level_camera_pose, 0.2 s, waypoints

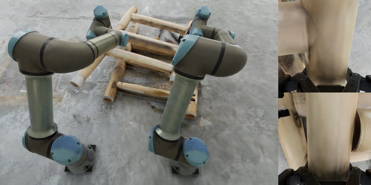R 347 830 889, -7 98 18, -93 -13 35, 71. L -188 826 921, 1 95 31, -90 -12 41, 76. Camera 952, 2 85 52, 100 -2 0
R587708472493598518407487535071 L453706480501595531410488541076

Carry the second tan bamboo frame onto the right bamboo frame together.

R590709472493598517407488535031 L456707480501595530410488541036
